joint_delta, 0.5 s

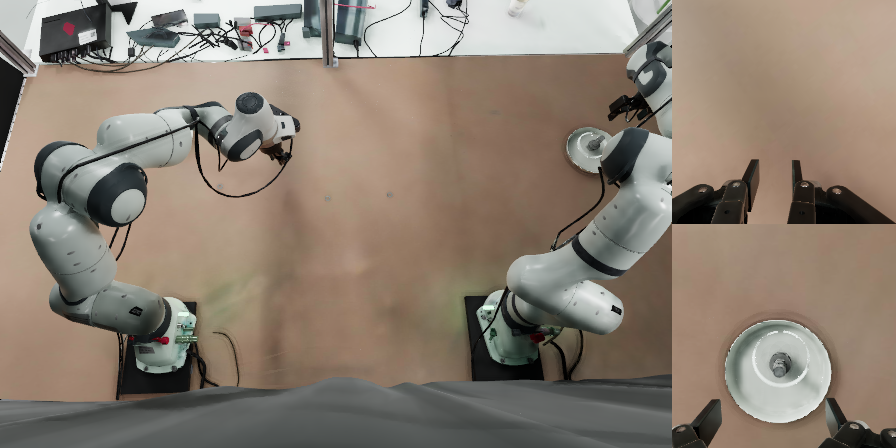R joints -29 34 -7 -85 5 119 -39, 581 -931 185, 0 0 -100, 1 -100 0, 87. L joints -15 24 -20 -119 14 147 -10, 508 185 100, 8 -6 -100, -57 -82 0, 30. Camera -143 -3 1309, 33 0 -95, -2 -100 -1

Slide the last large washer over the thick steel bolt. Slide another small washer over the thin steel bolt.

L441574489588521490490501
